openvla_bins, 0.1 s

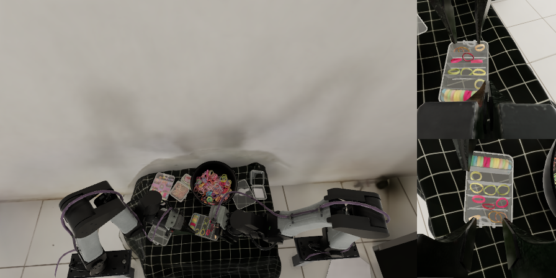R 38 327 932, -76 16 63, 25 -82 52, 39. L -59 339 932, 93 36 4, -29 81 -52, 1. Camera 993, -2 -54 -84

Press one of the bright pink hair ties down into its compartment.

127 128 128 127 129 127 117 128 128 128 128 128 128 0
